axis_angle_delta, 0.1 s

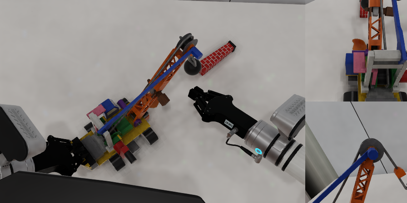R 364 -136 136, 69 69 -22, 55 -70 -46, 7. L 261 109 98, 36 -50 -79, -80 -60 2, 12. Camera 97 -34 756, 38 -2 -93, -4 -100 0

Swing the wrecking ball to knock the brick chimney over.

right position: -0.2 -0.1 0.1; rotation: 0.97 -0.15 0.18 0.1; gripper: 0.7
left position: 0.0 0.0 0.0; rotation: 0.68 -0.33 -0.66 0.1; gripper: 0.0
